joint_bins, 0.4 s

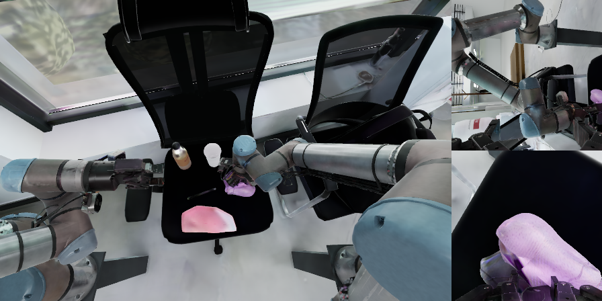R joints 122 -62 116 -138 -87 -1, 350 -106 128, -9 -1 -100, -56 83 4, 38. L joints 35 -95 147 -214 -120 -81, 261 132 484, 7 -96 -26, -3 26 -97, 87. Camera 88 -30 950, 47 -2 -88, -3 -100 0

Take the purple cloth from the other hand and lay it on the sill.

127 103 120 164 138 168 1 128 128 128 128 128 128 255
